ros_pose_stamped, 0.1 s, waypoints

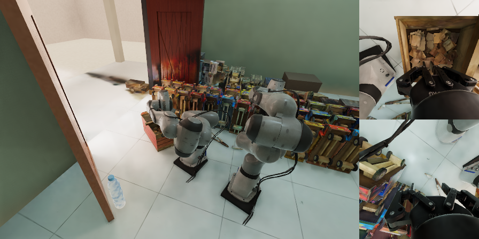R 271 -122 300, 5 7 -100, -76 65 1, 87. L -51 495 148, 0 0 -100, 35 93 0, 19. Camera -813 -302 980, 63 53 -56, 65 -76 0
right_pose: {position: {x: 0.2708, y: -0.1218, z: 0.3003}, orientation: {x: -0.419, y: 0.907, z: 0.022, w: 0.039}}
right_gripper: {position: 0.0875}
left_pose: {position: {x: -0.0506, y: 0.4947, z: 0.1475}, orientation: {x: 0.180, y: 0.984, z: -0.001, w: 0.002}}
left_gripper: {position: 0.0193}

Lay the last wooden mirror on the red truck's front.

right_pose: {position: {x: 0.2701, y: -0.1219, z: 0.3006}, orientation: {x: -0.419, y: 0.907, z: 0.021, w: 0.039}}
right_gripper: {position: 0.0871}
left_pose: {position: {x: -0.0442, y: 0.4871, z: 0.2275}, orientation: {x: 0.175, y: 0.985, z: 0.000, w: -0.001}}
left_gripper: {position: 0.0000}
